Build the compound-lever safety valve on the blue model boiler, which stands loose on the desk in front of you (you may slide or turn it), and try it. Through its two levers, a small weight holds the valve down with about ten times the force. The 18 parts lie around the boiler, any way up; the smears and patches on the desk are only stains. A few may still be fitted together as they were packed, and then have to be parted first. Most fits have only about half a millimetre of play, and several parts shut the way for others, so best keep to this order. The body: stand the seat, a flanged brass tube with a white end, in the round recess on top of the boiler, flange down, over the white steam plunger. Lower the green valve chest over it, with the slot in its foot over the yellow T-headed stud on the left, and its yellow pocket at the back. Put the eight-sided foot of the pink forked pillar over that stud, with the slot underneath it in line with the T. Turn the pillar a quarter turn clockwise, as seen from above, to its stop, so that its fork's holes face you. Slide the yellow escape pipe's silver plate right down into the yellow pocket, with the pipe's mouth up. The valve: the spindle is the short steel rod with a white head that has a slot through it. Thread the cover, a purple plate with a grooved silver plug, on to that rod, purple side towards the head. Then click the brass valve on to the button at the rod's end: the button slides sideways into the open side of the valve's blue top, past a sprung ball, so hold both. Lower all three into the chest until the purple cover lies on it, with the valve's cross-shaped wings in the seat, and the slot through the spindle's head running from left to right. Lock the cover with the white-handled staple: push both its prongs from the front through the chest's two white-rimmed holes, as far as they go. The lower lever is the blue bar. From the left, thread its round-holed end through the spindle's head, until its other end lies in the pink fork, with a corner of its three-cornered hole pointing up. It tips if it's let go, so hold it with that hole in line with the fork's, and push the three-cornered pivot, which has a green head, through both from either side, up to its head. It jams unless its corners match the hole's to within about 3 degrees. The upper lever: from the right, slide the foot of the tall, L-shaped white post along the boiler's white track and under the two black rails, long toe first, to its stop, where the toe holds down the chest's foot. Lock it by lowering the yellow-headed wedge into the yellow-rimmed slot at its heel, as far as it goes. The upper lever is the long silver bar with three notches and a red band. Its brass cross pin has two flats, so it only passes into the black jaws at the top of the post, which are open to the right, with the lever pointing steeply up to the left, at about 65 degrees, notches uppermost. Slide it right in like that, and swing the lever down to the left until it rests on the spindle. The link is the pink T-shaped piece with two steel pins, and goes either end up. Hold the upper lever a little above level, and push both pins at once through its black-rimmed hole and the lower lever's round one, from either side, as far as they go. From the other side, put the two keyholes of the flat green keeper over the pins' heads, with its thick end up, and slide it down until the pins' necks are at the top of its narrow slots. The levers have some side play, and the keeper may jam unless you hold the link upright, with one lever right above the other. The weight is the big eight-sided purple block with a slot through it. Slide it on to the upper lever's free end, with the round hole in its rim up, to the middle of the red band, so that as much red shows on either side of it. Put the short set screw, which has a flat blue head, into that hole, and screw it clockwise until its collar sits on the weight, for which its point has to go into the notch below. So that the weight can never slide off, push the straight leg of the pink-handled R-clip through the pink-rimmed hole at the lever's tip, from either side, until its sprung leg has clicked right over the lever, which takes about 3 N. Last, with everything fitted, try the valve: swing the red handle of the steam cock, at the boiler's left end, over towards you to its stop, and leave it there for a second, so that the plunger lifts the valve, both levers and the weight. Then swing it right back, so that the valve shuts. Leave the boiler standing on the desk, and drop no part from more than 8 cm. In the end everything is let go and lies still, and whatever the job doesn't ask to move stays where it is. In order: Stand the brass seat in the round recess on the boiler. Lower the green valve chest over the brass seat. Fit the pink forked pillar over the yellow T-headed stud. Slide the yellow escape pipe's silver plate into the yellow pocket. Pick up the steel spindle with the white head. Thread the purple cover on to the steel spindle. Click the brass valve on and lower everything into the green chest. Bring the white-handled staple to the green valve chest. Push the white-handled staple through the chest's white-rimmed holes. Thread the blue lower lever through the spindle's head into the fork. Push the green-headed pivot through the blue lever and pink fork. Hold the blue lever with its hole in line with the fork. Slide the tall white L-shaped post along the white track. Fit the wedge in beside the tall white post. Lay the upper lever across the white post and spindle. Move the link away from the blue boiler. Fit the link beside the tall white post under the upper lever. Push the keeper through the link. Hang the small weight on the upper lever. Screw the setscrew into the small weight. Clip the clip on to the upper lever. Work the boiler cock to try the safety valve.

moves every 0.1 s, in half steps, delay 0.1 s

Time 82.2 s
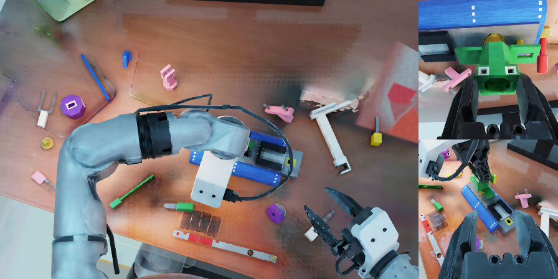C577 R541695272440534573577500564039e556699203 L509719300507597525404500528037e463667283

L502496502
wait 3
L500500500
L500504500502500498490
L500508500
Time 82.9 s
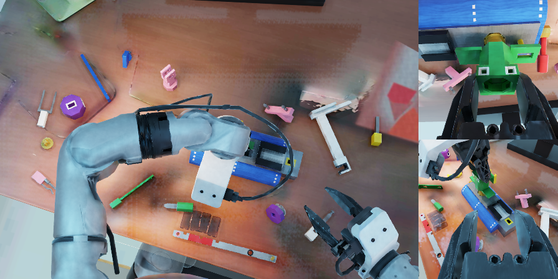C577 R541695272440534573577500564039e556699203 L509719301508597525404501527037e463667283

L500512500
L498512500
L500512500
L500514500e504496499
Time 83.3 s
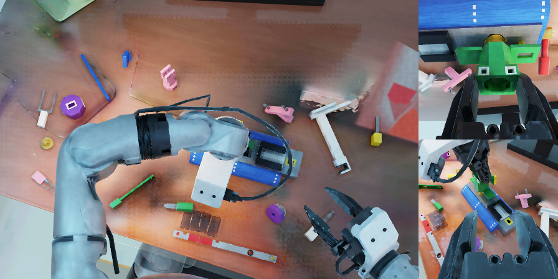C577 R541695272440534573577500564039e556699203 L509720301509596525404502527037e462667283

L500516500e504496499
L500512500
L500512500
L500512500
